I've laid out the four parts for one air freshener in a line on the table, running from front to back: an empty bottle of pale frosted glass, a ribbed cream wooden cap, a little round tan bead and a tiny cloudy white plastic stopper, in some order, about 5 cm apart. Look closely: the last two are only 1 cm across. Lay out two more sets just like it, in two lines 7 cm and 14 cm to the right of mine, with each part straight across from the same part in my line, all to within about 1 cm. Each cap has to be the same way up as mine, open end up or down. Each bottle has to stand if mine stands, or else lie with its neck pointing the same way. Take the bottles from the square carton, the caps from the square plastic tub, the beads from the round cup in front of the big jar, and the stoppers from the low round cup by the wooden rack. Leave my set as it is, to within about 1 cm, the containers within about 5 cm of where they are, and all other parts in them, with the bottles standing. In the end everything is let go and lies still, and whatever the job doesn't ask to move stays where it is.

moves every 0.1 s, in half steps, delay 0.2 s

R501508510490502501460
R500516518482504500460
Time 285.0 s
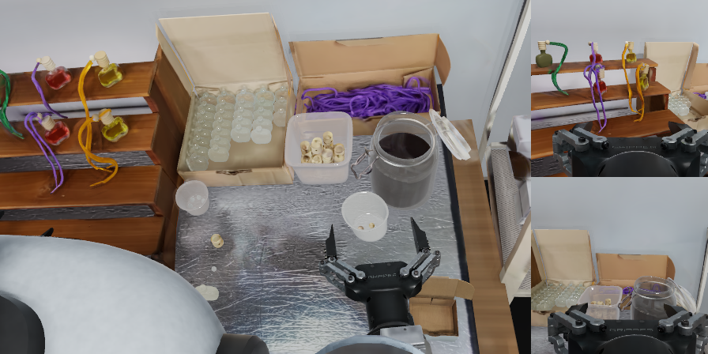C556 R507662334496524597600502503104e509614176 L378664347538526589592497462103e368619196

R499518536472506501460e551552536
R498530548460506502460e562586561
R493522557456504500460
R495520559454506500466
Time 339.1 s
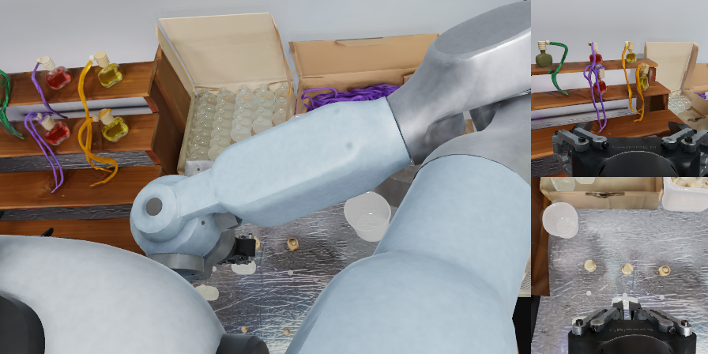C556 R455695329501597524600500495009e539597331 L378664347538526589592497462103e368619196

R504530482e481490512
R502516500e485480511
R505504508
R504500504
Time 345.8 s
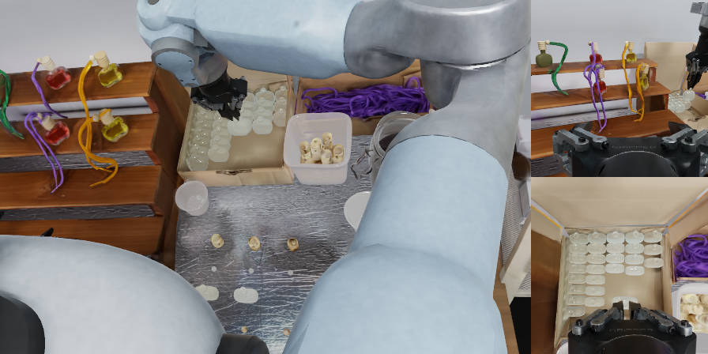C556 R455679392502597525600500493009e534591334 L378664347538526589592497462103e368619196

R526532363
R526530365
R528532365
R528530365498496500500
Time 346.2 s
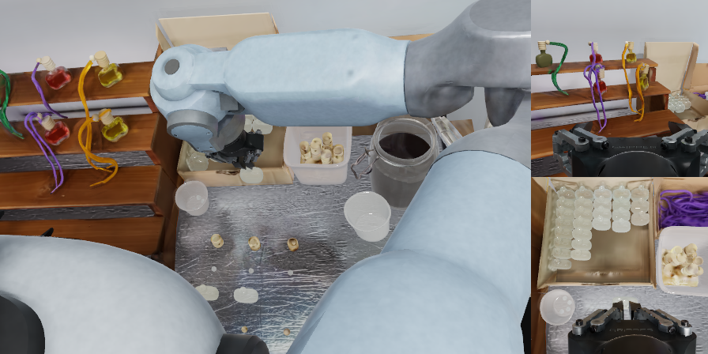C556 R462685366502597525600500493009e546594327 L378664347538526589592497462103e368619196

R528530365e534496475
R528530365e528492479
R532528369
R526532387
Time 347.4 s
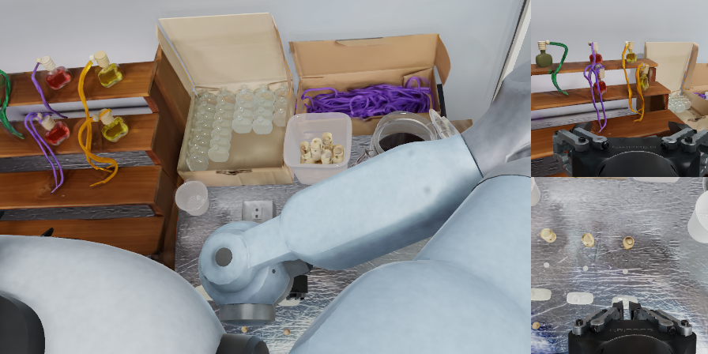C556 R473701322501597524600500496009e555597319 L378664347538526589592497462103e368619196

hold
R498500502500500500510
R498500502500500500510
R500500502500500500507
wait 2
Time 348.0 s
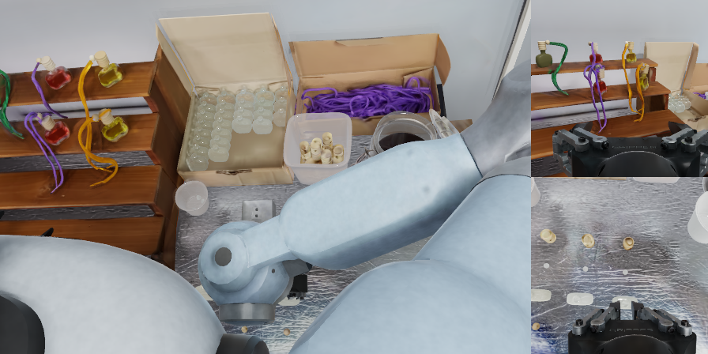C556 R472701322501597524600500496017e555597320 L378664347538526589592497462103e368619196

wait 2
R500478498
R499456494
R530434499502500500540
R563424504502500500540e566410456
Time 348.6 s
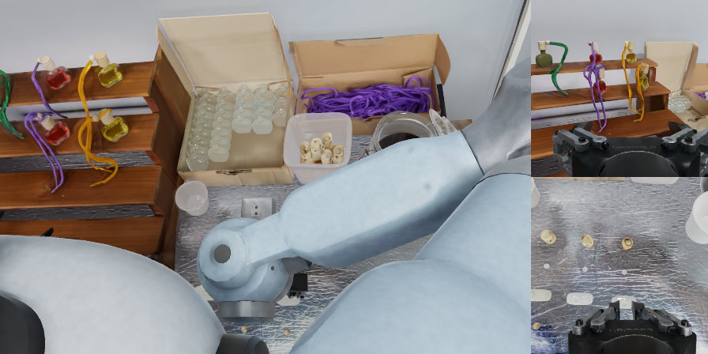C556 R473697322501597524600500496017e558593317 L378664347538526589592497462103e368619196

R587438512500500500540e587402422
R600458519502498500540
R583476513500502500540
R555482507500502500532
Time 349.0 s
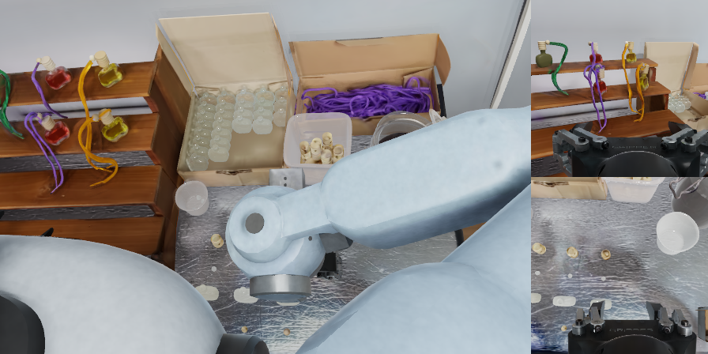C556 R489685324501597524600500496072e570580307 L378664347538526589592497462103e368619196

R526490504500500500517
R508498499500500500506
hold
hold
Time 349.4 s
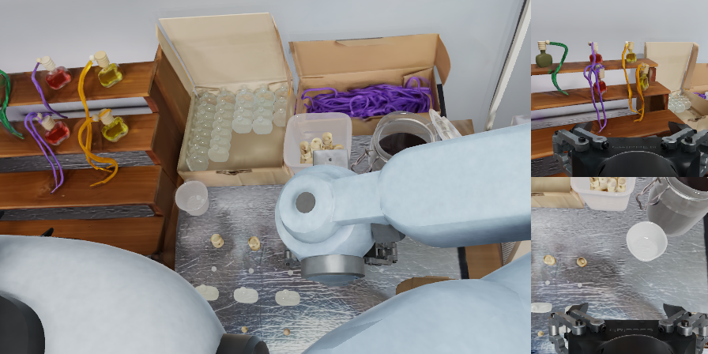C556 R496683326501597524600500496103e578575295 L378664347538526589592497462103e368619196

hold
hold
hold
hold
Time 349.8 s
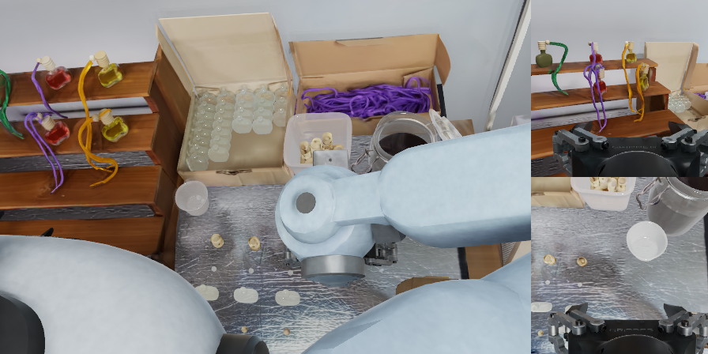C556 R496683325501597524600500496103e578575295 L378664347538526589592497462103e368619196

hold
hold
hold
hold
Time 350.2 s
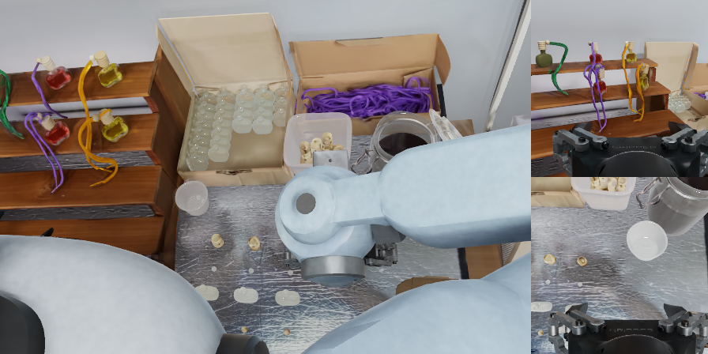C556 R496683325501597524600500496103e578575295 L378664347538526589592497462103e368619196

hold
hold
hold
hold
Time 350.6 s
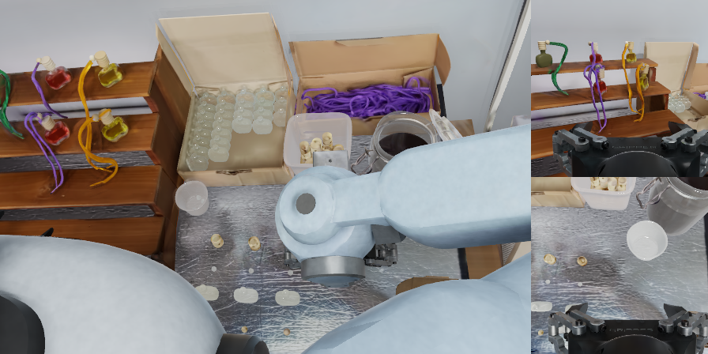C556 R496683325501597524600500496103e578575295 L378664347538526589592497462103e368619196

done
